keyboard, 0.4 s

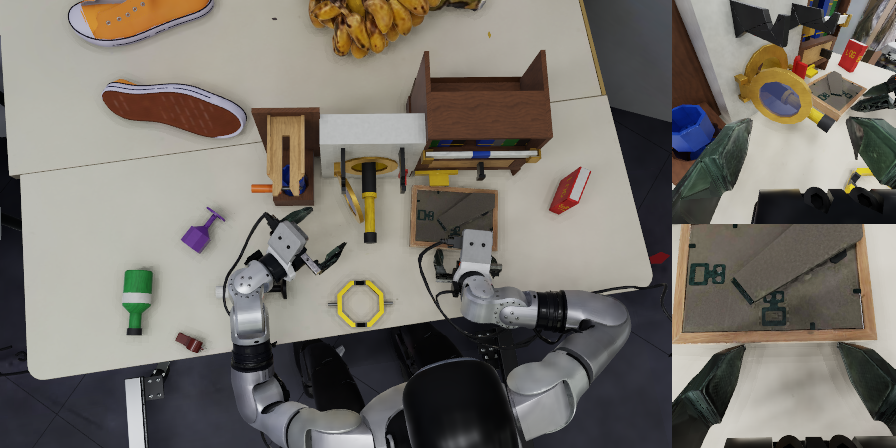R 237 1083 160, 3 80 60, 100 2 -7, 80. L -17 987 191, 73 28 62, 67 -12 -74, 82. Camera 1106, 0 98 20, 100 0 0

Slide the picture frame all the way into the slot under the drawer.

-
